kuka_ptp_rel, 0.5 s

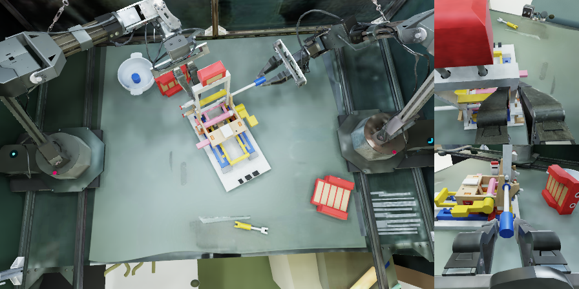R joints -62 15 40 82 70 36, 188 -130 109, -37 86 -34, 91 40 2, 18. L joints 39 17 0 -55 92 112, 104 63 205, -77 -34 -53, -41 91 0, 8. Camera -204 20 861, 26 -1 -97, -6 -100 -1

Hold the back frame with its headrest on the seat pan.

R: PTP_REL {A1 4.26, A2 0.42, A3 -0.67, A4 3.28, A5 -2.43, A6 0.50}
R: GRIP(0.0)
L: GRIP(0.0)
